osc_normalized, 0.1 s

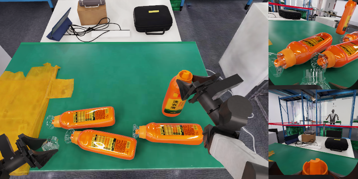R 471 -268 269, 89 44 12, 44 -90 -1, 49. L 296 247 36, 69 -70 -16, -68 -71 19, 60. Camera 108 -92 715, 58 0 -81, 2 -100 1

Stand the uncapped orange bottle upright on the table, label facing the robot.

[0.000, -0.002, -0.025, 0.001, 0.000, -0.005, 0.80, -0.001, 0.000, -0.027, 0.000, 0.000, 0.000, 0.46]
